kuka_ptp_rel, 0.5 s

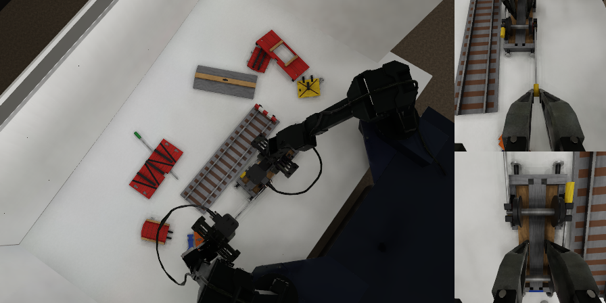R joints 49 23 35 12 25 -44, 213 -8 22, 2 17 -98, 99 -12 0, 24. L joints 13 18 58 123 -46 -18, 202 212 46, -7 -64 -76, -99 11 0, 8. Camera 177 251 1280, 13 -17 -98, -80 -60 0

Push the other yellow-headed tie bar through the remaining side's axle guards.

R: GRIP(0.0)
L: PTP_REL {A1 -3.06, A2 -0.30, A3 0.74, A4 -2.99, A5 0.85, A6 0.02}
L: GRIP(0.0)
